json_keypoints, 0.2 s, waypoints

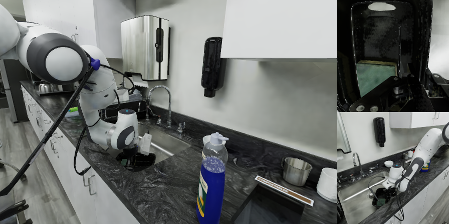R 646 206 -106, 15 17 -97, -69 -69 -22, 14. Camera 231 -472 437, 68 68 -28, 72 -70 3
{"arm": {"points": [628.2, 185.4, 10.5, 657.8, 217.3, -102.6, 634.4, 193.9, -110.2]}}

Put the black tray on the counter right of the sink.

{"arm": {"points": [628.3, 184.6, 8.6, 655.5, 211.2, -105.7, 641.5, 197.8, -110.4]}}
